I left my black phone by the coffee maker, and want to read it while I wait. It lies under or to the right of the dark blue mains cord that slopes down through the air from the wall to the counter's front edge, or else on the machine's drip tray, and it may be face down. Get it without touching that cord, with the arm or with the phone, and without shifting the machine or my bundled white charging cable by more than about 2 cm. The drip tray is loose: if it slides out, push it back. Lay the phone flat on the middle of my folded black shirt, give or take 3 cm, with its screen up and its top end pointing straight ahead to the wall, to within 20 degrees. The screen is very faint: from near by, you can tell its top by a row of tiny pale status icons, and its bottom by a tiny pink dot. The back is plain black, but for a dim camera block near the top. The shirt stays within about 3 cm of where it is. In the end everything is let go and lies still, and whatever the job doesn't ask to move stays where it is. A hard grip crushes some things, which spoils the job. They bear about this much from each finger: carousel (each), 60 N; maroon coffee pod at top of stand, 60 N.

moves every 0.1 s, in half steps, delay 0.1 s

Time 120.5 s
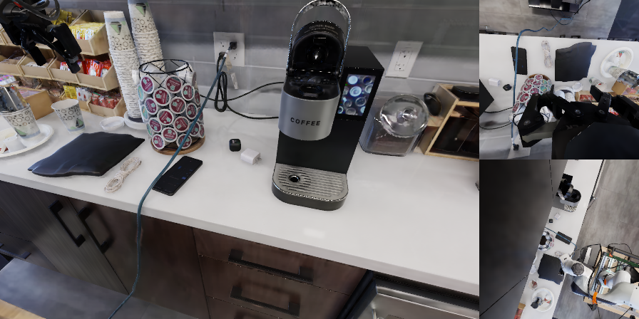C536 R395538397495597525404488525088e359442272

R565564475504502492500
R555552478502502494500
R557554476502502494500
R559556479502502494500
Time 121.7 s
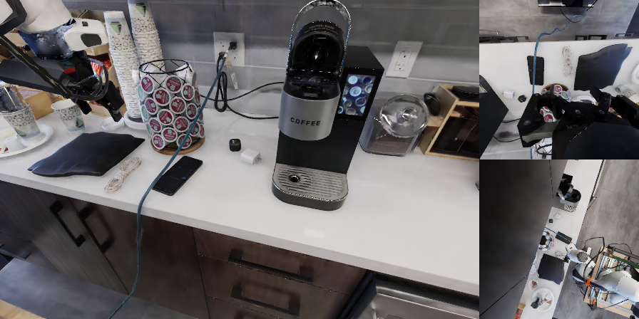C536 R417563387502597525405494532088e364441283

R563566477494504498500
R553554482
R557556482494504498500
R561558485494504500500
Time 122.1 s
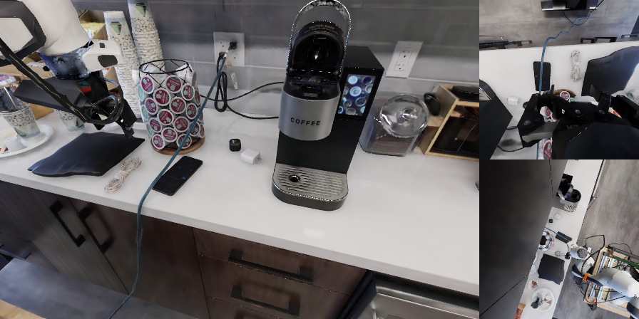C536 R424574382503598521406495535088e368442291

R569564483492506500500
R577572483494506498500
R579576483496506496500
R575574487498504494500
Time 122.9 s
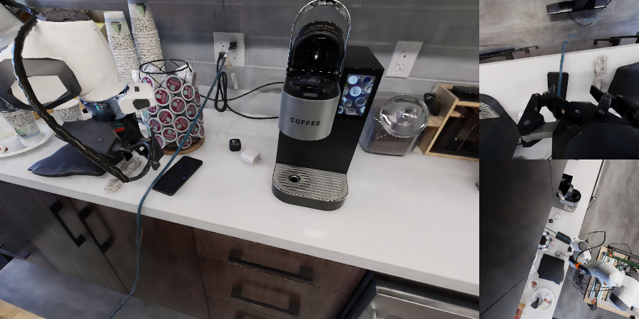C536 R439593375506598518409498541088e376447309

R536528502504500494500
R532520505506500496500
R528516505504500496500
R528512505504500496500
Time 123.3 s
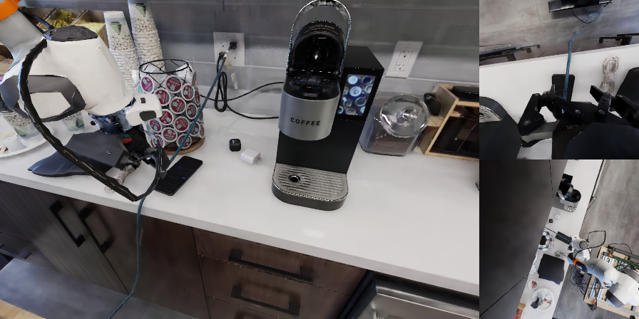C536 R442596374508598519409499542088e378449313

R528512505504500496500
R526514503504500496500
R524512503504500496500
R522508505
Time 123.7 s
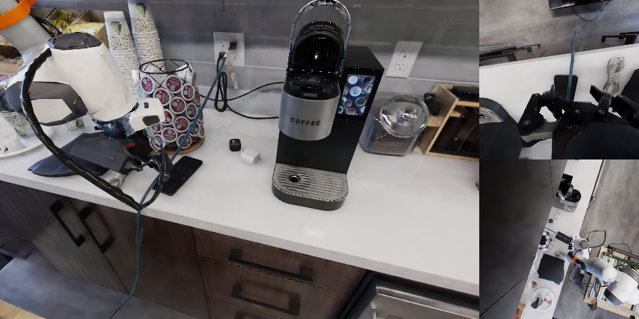C536 R444598373509598520410499543088e380451315

R518504507
R516500509
R516498509
R514498509
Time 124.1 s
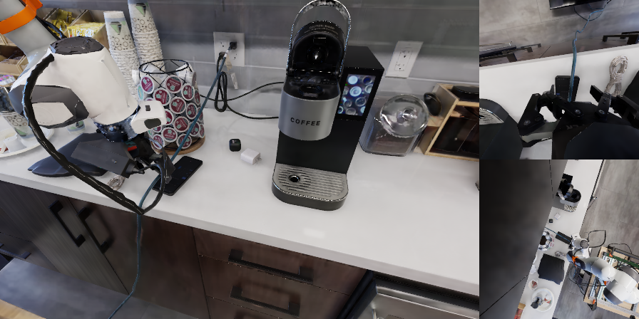C536 R444599373509598520410500543088e381451315

R512498507
R508500502
R504502500
hold
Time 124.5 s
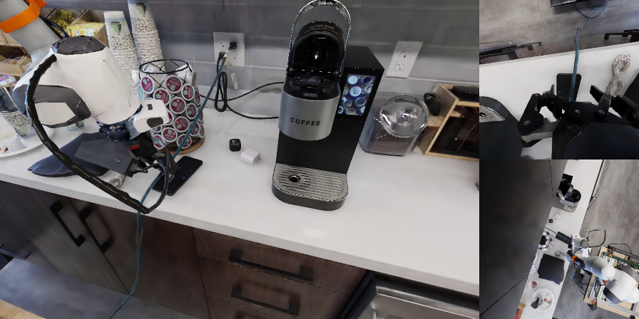C536 R446599374510597521409500542088e381452316

hold
hold
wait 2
R500504500
R500510498
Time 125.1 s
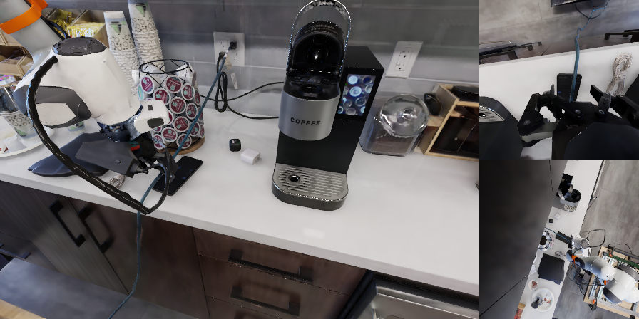C536 R446599374510597521409500542088e382452316

R502514496
R502518498
R504520500
R504518502
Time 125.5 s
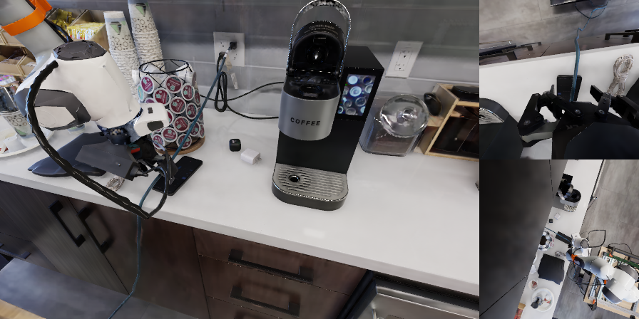C536 R446601374510597521410500543088e383452317

R504518502
R504518502
R504516502
R504518504
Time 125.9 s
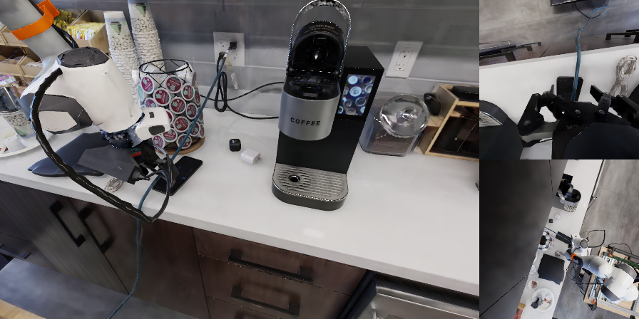C536 R446604374510597521410500543088e384454319

R504520504
R504518504
R504518502
R506518502
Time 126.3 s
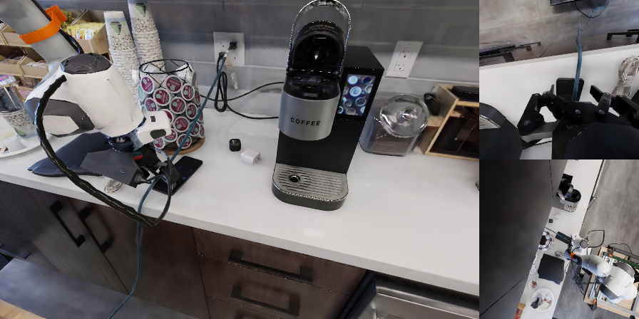C536 R446606374510597521410500543088e386455320

R506516502
R506518502
R504518504
R504516504
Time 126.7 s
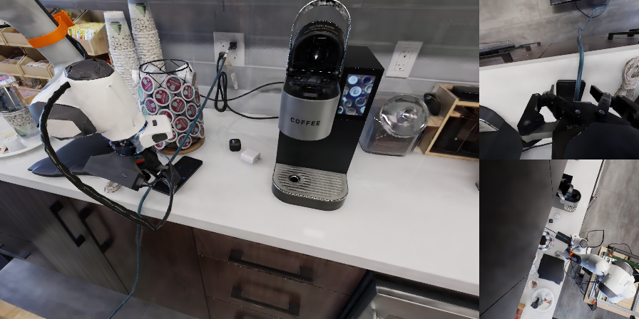C536 R446609374510597521410500543088e388457322

R504518504
R506518504
R506518502
R506512502
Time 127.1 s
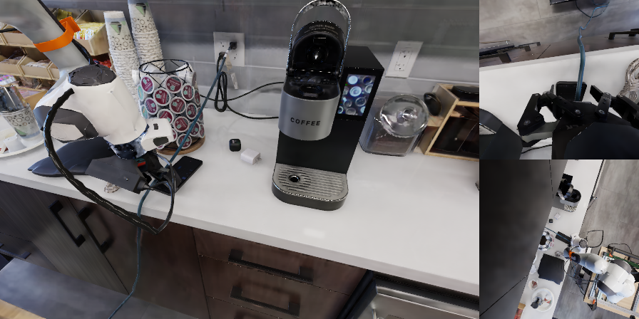C536 R446611375510597521410500543088e390458323

R504506502
R504502502
hold
hold
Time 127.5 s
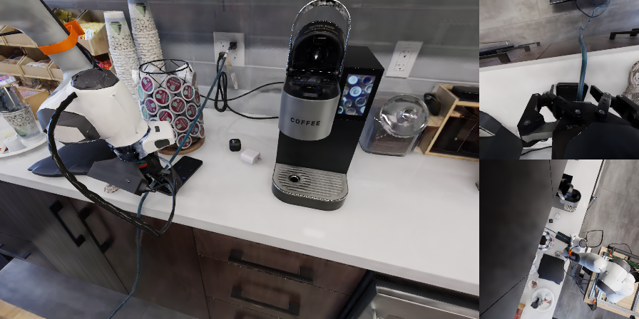C536 R447612375510597521409500543088e391459323

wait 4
R500500500500500500477
R500500500500500500477
R500500500500500500481
R500500500500500500488
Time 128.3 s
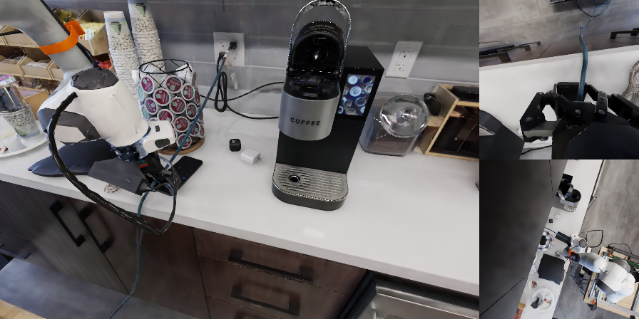C536 R447612375510597521409500542077e391459323

R500500500500500500488
R500500500500500500488
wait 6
R498500498500512500490
R496498494500524500490
R494496492500536500490
R490496492500542500490
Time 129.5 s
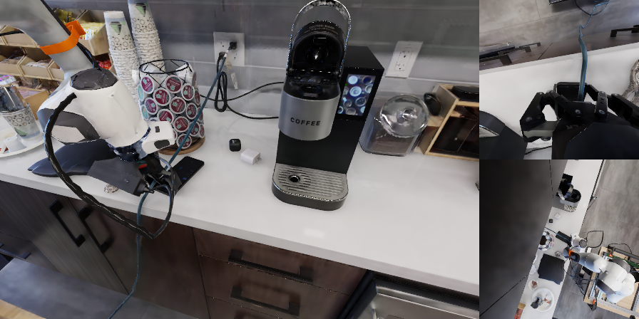C536 R447612375511597521412500548077e390459324

R486496489498544500490
R485496485498544500490
R483496483498546500490
R483496481498546500490
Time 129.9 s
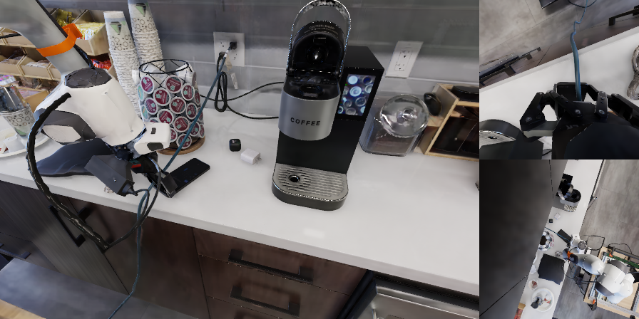C536 R447612374515597519425499566077e387460327

R485496479498546500490
R485496479498546500490
R485498479498546500490
R485498479498546500490
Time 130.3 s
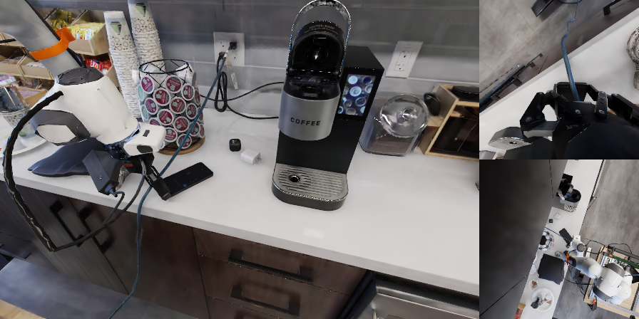C536 R446612373519597515439499579077e382460330

R485498481498542500490
R485500483498538500490
R487500485498526502490
R489500487498516502490
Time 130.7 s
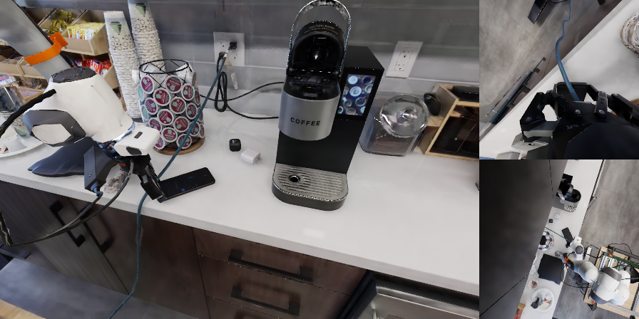C536 R445612372523597511457500590077e377461333

R491500488498508504490
R491500488498506504490
R491500488498504504490
R490500490
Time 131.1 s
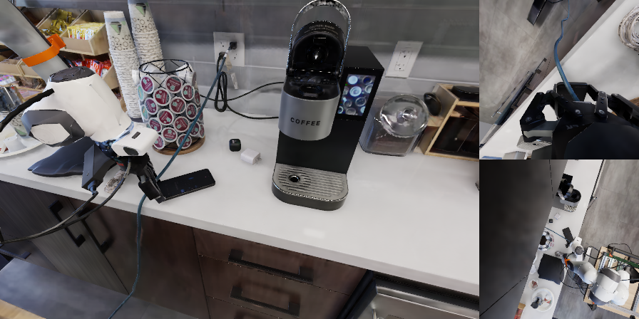C536 R445612371523597510460500592077e375461334

R490500492
R490500494
R490500494
R492500496
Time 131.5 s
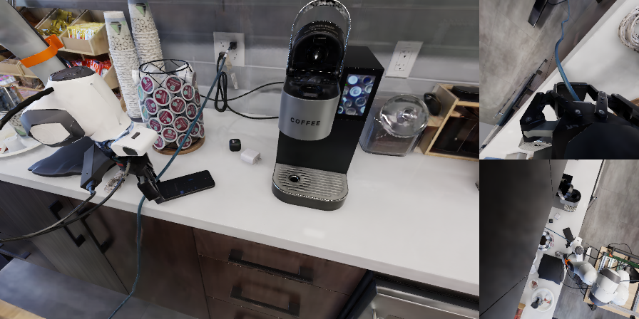C536 R445612371523597509461501592077e374461334

R492500496
R492500498
R492500496500500502514
R492500498500500502511
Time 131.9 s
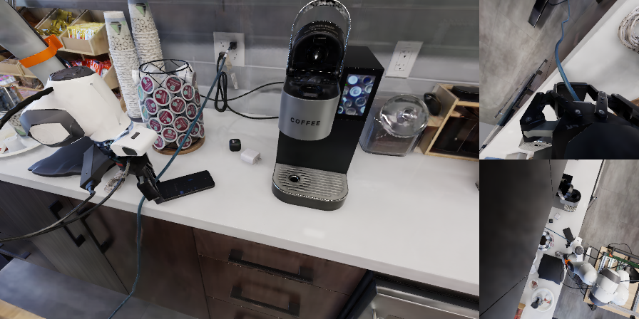C536 R445612371523597509461501592077e374461334

R494500498500500502511
R500494504
R506490510
R508490510
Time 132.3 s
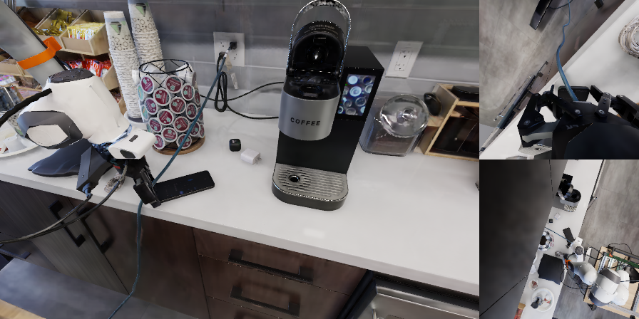C536 R443613369521597508461501592088e374461334

R506492510
R506492508
R506496506
R506498504
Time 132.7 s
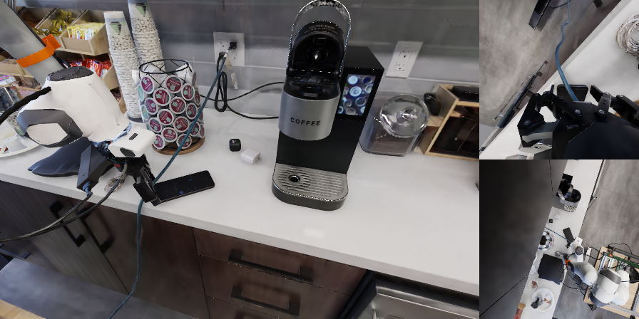C536 R443612370522597509461500592088e374461334

R504500502
R502478502
R500458502
R494438502
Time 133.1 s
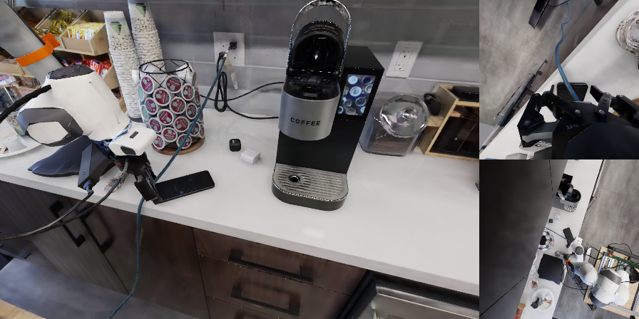C536 R445611370523597509461501592088e372460333

R482428499
R480420495500500506500
R482416493500500510500
R504410496497500518500
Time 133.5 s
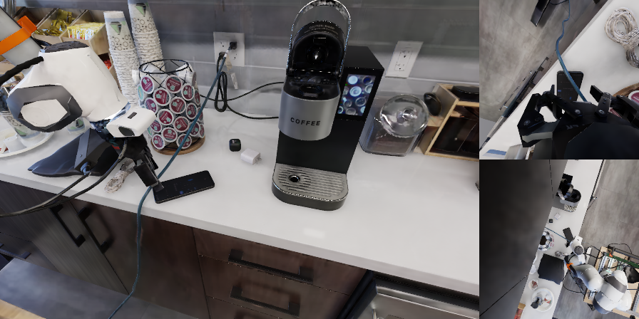C536 R446598372523597507461503592088e365455327

R524408499495500526500
R552430506493502532500
R575448515491502534500
R579466519491498528500
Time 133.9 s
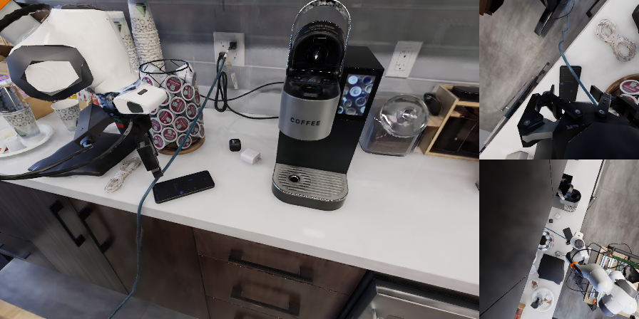C536 R451587371508600504462499593088e366451322

R591490522487496525500
R593512526485494525500
R583528530485494521500
R582550540485494521500
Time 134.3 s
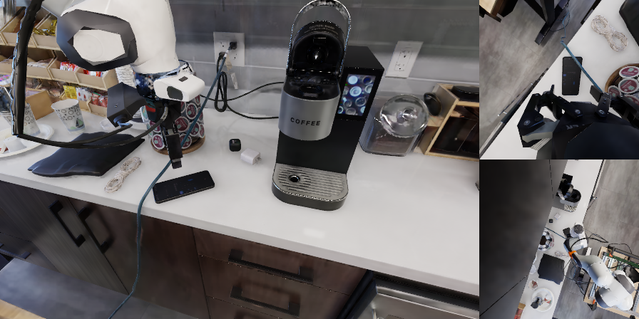C536 R461583371496600501463498593088e372455325

R574566545485494519500
R562568547487494517500
R548574546489494512500
R532572547494494508500
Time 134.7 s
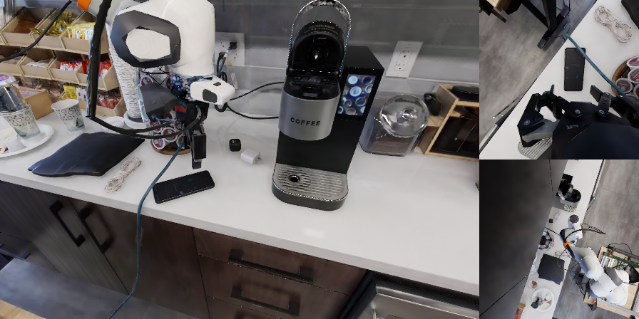C536 R471587374488599495462500593088e380465336

R520568545498496506500
R512560543500496506500
R510550536500496506500
R509540528502498506500
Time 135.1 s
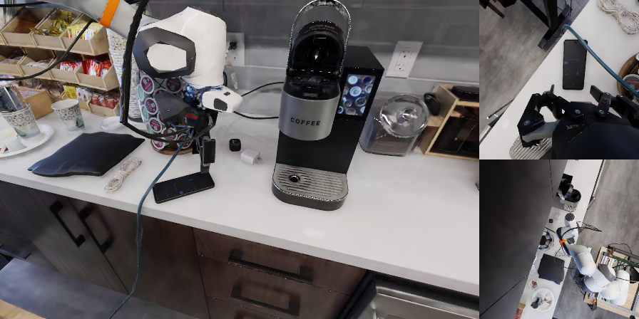C536 R474594379487599492461502592088e384472342

R509538526502498506500
R507538526502498506500
R505538526502498506500
R503542526502498506500
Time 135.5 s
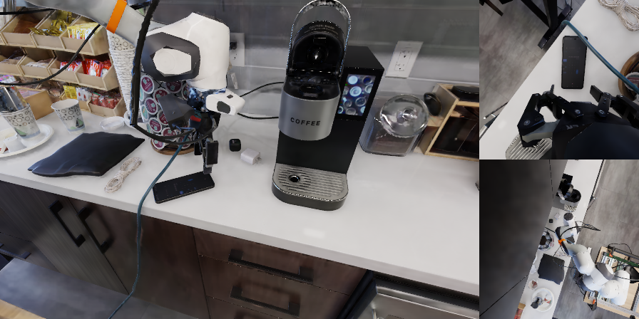C536 R475596380486599492461502592088e385475343

R503540526502498506500
R501536522
R501532520
R499528518
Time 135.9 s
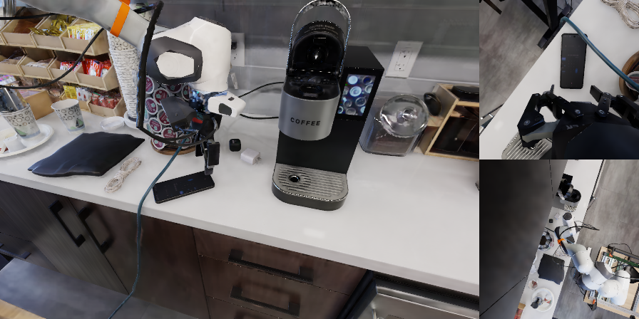C536 R475598381486599491460502592088e386476344

R499526516
R499526516
R499526516
R501524512
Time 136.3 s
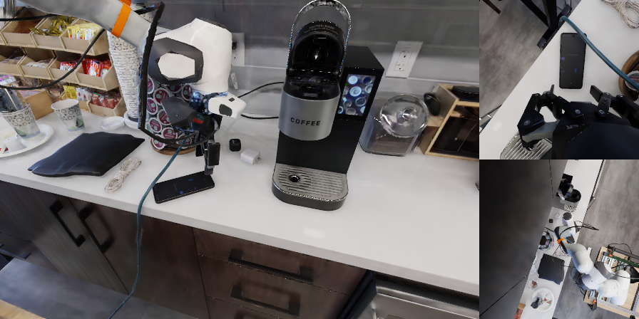C536 R475598382485599492461502592088e387477345

R502518508
R502510504
hold
R500496502
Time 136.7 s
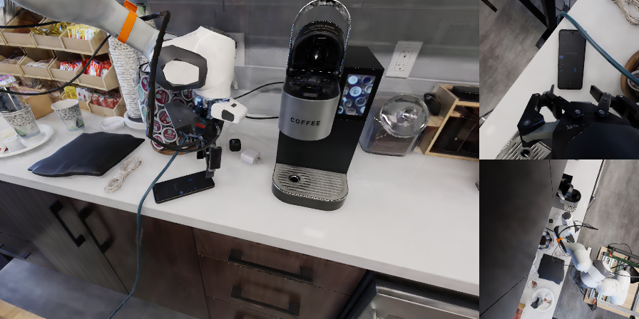C536 R475602383484598492460501592088e388479346

R498494500
R498496498
R496496498
R496496498
R496496498
R496496498
R496496498
R496496498
R496496498
R496496498
R496496498
R496498496
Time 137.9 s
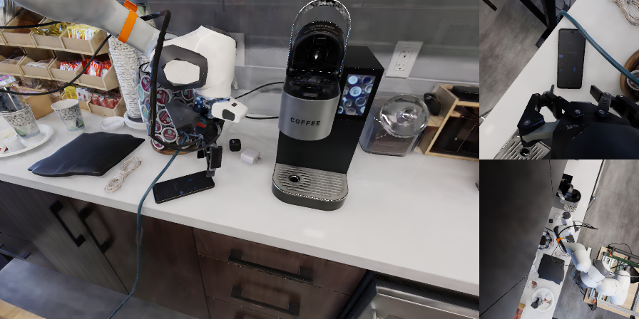C536 R475601384484598492460501592088e388480346

R496498496
R496500496
hold
hold
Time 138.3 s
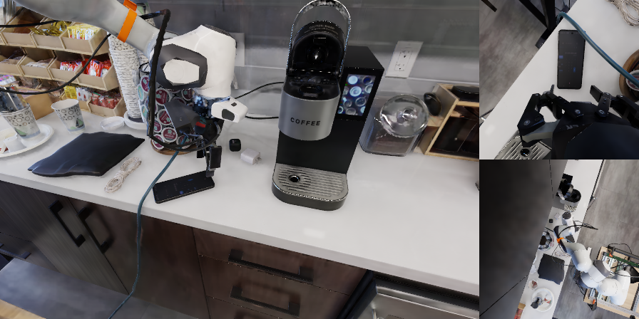C536 R475601384483598493460500592088e388479345

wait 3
R502506500
R502512500
R502516500
R502522502
R504526502
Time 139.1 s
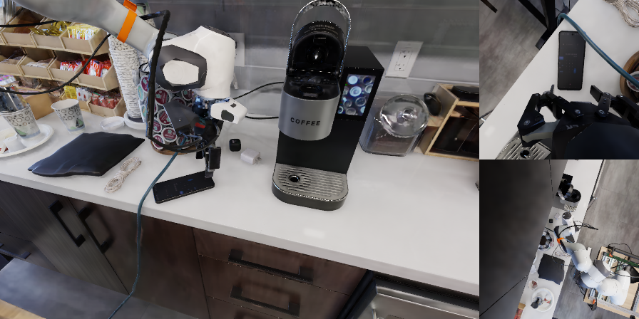C536 R474601383483598492460500592088e388479345

R506526502
R510530502
R512532505
R516534505
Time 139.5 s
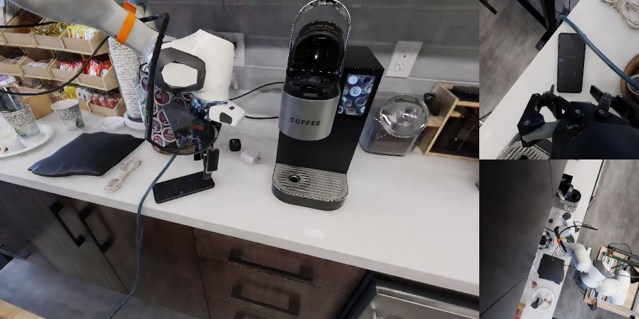C536 R473603383482598492460500592088e388479346

R516538505
R518540505
R518538505
R520538505
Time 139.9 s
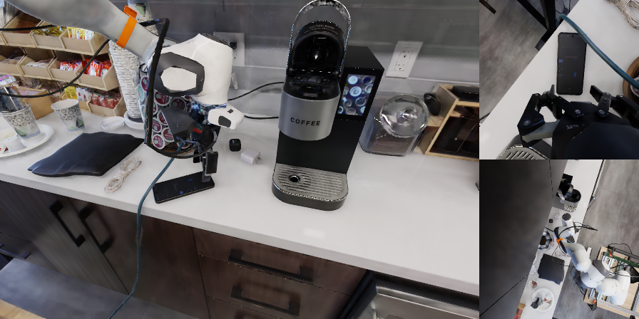C536 R472605383482598491460500591088e388480346

R520538505502502496500
R520536505502502496500
R520538505
R520538505502502494500
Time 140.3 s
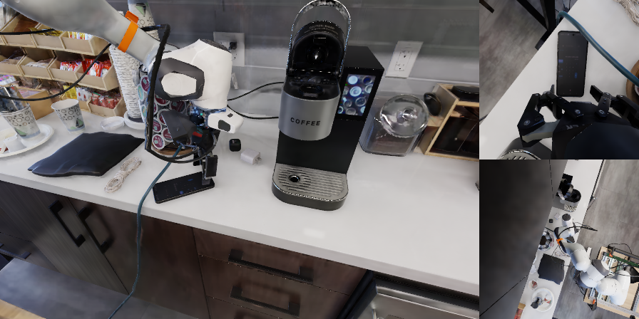C536 R472608383482598491460500592088e389481347

R520538505
R520534505
R520528505
R520524505
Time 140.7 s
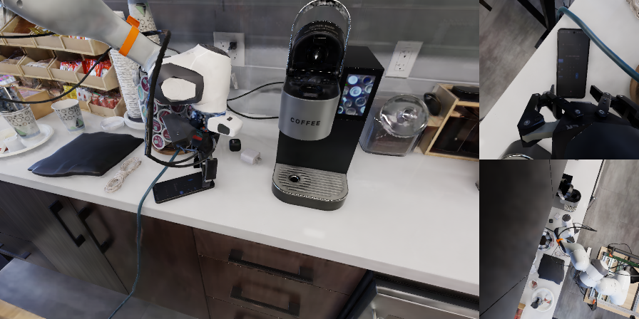C536 R472610383482598491460501592088e389482347

R522520505
R520520505
R518518503
R514514505
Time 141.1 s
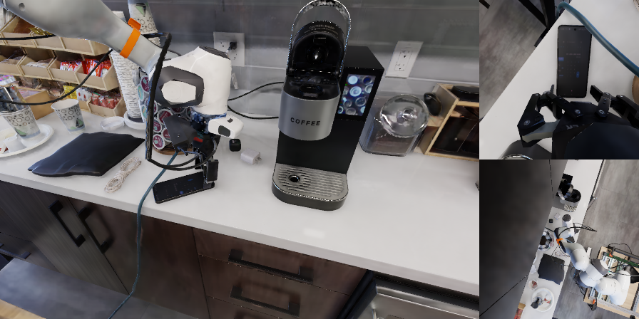C536 R473612382483598492461500592088e389483348

R510508506
R508502508
R504498506
R502496504
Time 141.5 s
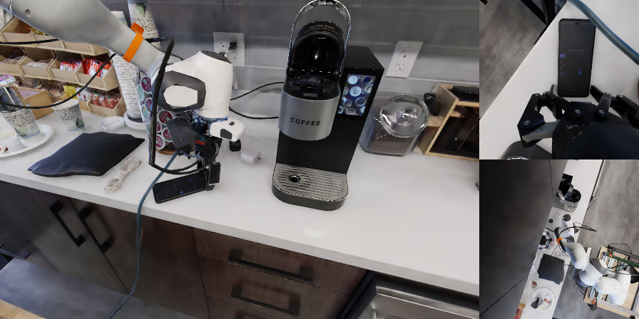C536 R474613383484598493460501592088e390484348

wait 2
R498498498
R496500498
R496500498
R496500498
R496500498
R496500498
R496500498
R496500498
R496498498
R496498498
hold
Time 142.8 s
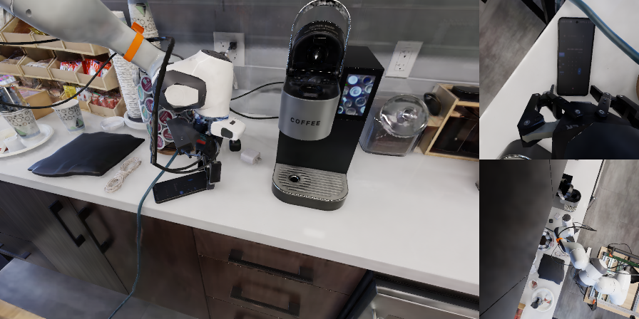C536 R474613383484598493460500592088e390485348

hold
hold
R500498498500500500460
R500498498500500500460
R500498498500500500460
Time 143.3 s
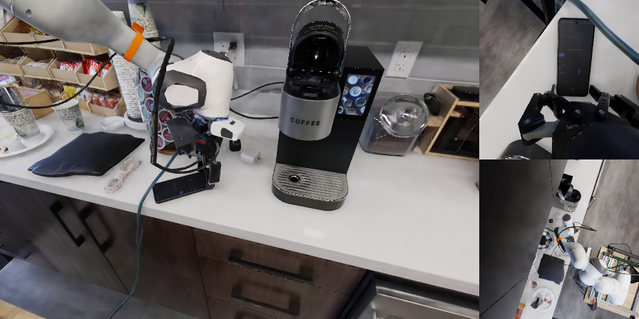C536 R474613383484598493460500592077e390485348

R500498498500500500460
R500498498500500500460
R500498498500500500460
hold
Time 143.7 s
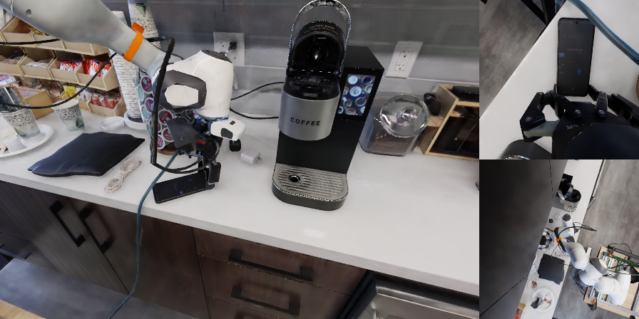C536 R475613383484598493461500592077e390484348

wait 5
R512490505502498496490
R524482507504496492490
R538474508507492486490
R550466508509490482490
R550462490509490482490
R545462470509490484490
R536466450507492486490
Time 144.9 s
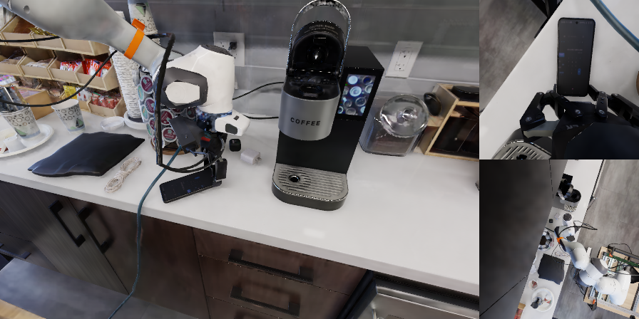C536 R480610383490599495459500591077e391483347

R527470441507494488490
R516476451504496490490
R510478458504496492490
R507480466504494492490
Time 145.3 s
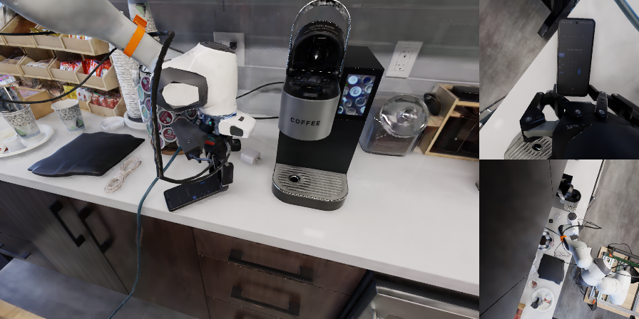C536 R485607374495600497458501591077e391480344

R507480472504494492490
R509480474504494492490
R509480478504496492490
R509482484504496494490
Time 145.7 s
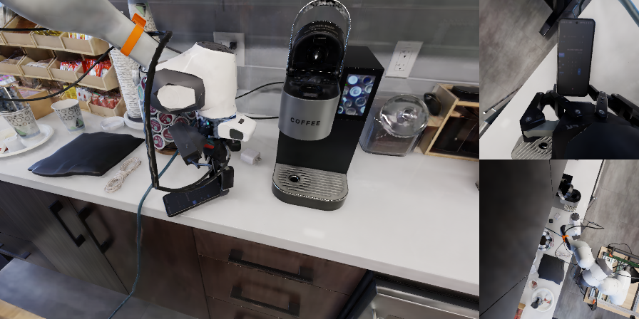C536 R486606370496600497458501591077e391477343

R509482484504496494490
R511482484504496494490
R511482482504496492490
R511484488504496494490
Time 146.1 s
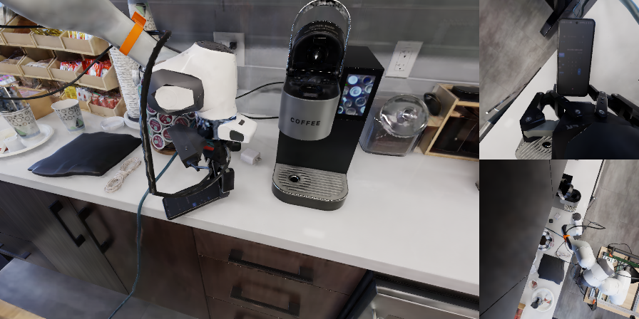C536 R486605368496600498458501591077e391476342

R506486494504496494490
R506486498502494494490
R506486500502494494490
R506486500502496494490
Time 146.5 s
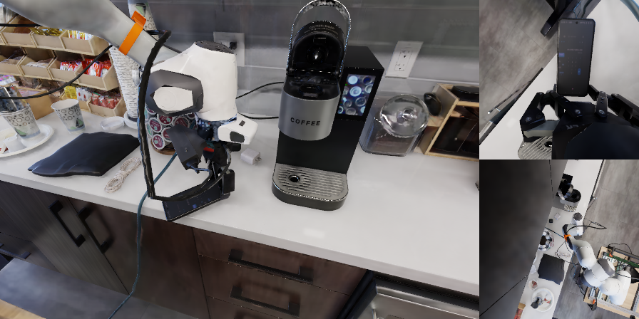C536 R486605367497600498458500591077e391476341

R506486500502496494490
R504488500502496496490
R500492500
R498496502
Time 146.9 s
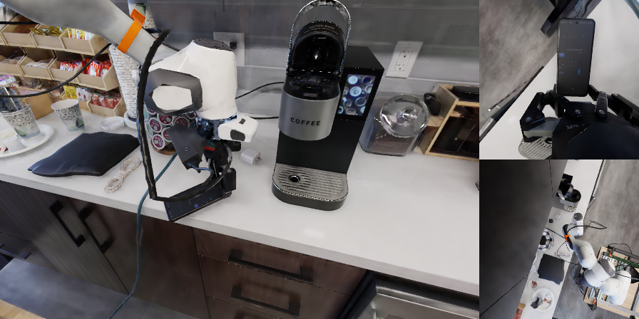C536 R487604367498600499456500590077e391475341

hold
hold
hold
hold
